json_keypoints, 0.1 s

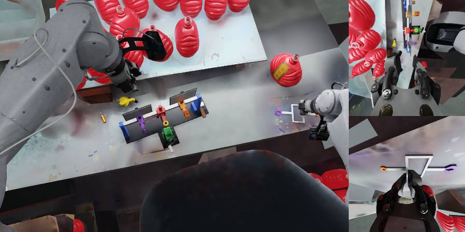R 397 -552 14, 25 -9 -96, 32 95 0, 4. L 494 60 375, 0 -24 -97, -99 -10 3, 26. Camera 163 35 1042, 31 -8 -95, -26 -97 0
{"right": {"points": [366.7, -542.1, 129.3, 393.3, -563.6, 13.6, 400.8, -541.0, 13.6]}, "left": {"points": [493.8, 88.4, 491.7, 470.6, 57.7, 375.7, 516.8, 62.5, 374.5]}}

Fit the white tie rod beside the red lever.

{"right": {"points": [365.9, -540.8, 136.9, 392.6, -560.4, 21.2, 399.0, -541.5, 21.1]}, "left": {"points": [493.4, 88.3, 498.4, 469.9, 57.6, 382.4, 516.6, 62.3, 381.2]}}
